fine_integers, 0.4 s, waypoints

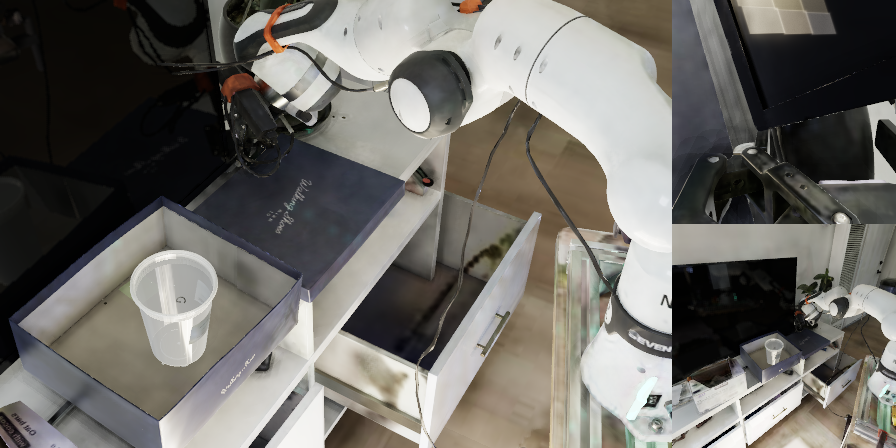R 706 -452 538, 65 19 -74, 69 -55 47, 78. Camera 218 695 1490, 16 -72 -68, -98 -22 0
70627,-45236,53814,24043,13958,10537,7766

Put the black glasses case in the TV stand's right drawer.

70305,-45097,53791,24083,13984,10554,7074
